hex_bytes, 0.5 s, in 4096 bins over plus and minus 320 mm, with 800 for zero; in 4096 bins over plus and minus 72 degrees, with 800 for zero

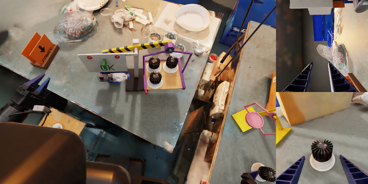R 561 693 -161, 85 26 46, 47 0 -88, 78. L -410 543 269, 52 1 85, -1 100 -1, 36. Camera 762, 0 94 35, 100 0 0

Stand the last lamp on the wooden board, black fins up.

7DC7FF90B8038027FF3E0800800800800800800A69
